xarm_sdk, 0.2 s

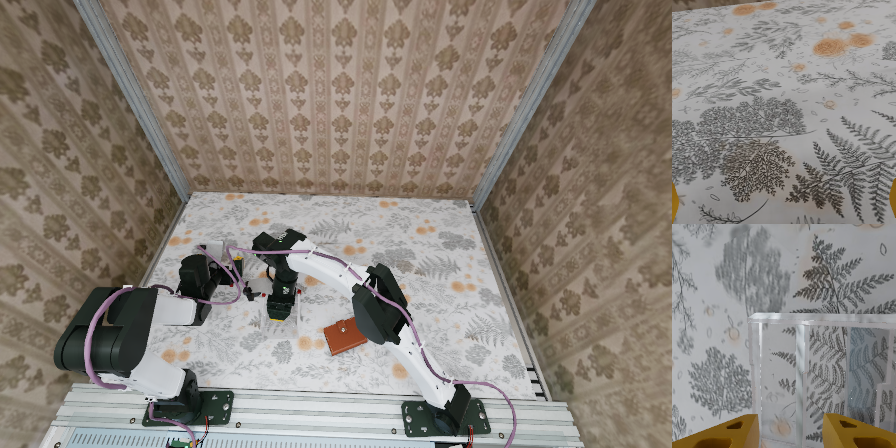R 219 119 72, -31 24 -92, 95 6 -31, 28. L 384 320 73, 91 7 -41, 3 -99 -11, 93. Camera -116 -40 837, 65 1 -76, 3 -100 1
right.set_servo_cartesian([219.1, 118.8, 72.2, -161.6, -14.4, 89.1])
right.set_gripper_position(253)
left.set_servo_cartesian([383.6, 320.1, 72.6, -164.9, -65.0, -12.3])
left.set_gripper_position(850)

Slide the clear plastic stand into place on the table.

right.set_servo_cartesian([216.3, 115.3, 71.4, -160.8, -13.6, 88.5])
right.set_gripper_position(251)
left.set_servo_cartesian([383.6, 320.1, 72.7, -164.9, -65.0, -12.3])
